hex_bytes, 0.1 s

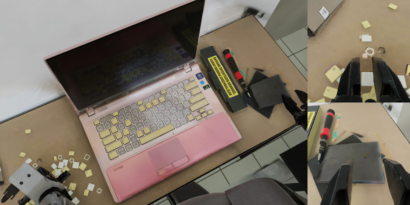R 349 617 274, -26 40 88, 96 1 28, 33. L -284 661 90, -60 58 56, 69 0 73, 13. Camera 671, 0 92 38, 100 0 0

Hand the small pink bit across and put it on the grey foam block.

8008008008008008009417FD7FB8118077FF7FCD5C
